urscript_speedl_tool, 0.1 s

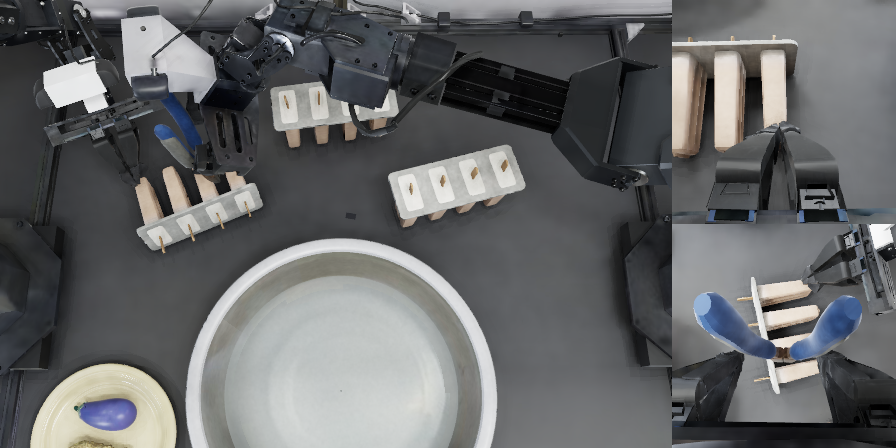R -161 608 291, -57 82 -11, -17 1 99, 58. L -276 743 305, 30 58 -76, -93 0 -37, 0. Camera 795, -1 95 30, 100 1 0

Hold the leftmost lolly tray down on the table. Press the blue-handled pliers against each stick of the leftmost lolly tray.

speedl(in_tool([-0.037, 0.002, 0.051, 0.00, 0.00, 0.00]), a=5) # right
rq_move(184) # right
speedl(in_tool([0.000, 0.000, 0.000, 0.00, 0.00, 0.00]), a=5) # left
rq_move(255) # left
